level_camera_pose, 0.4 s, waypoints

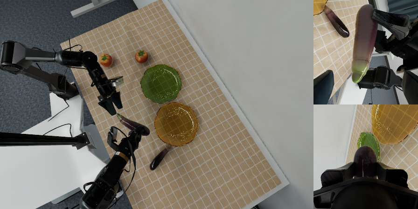R -74 706 52, 42 54 73, -26 84 -47, 43. L -172 668 142, 42 41 -81, -9 -87 -49, 80. Camera 942, 0 97 23, 100 0 0
R481676263542554573474584453043 L457667285542541419491413451080

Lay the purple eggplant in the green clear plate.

R481674263543551575476586456036 L458666284542540419490413452080
